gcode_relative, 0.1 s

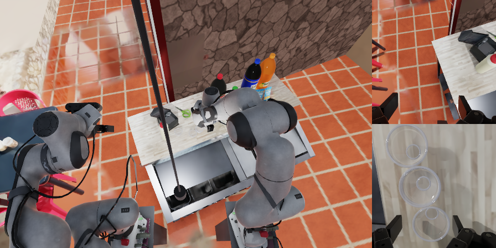R 544 -153 34, 0 1 -100, 96 26 0, 77. L 345 361 391, 45 1 -89, -2 -100 -2, 88. Camera -99 -12 1135, 52 -1 -85, -5 -100 -2

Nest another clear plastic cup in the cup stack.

T1 G91 G1 X0.0 Y0.0 Z0.0 A0.0 B0.0 C0.0 S50.1
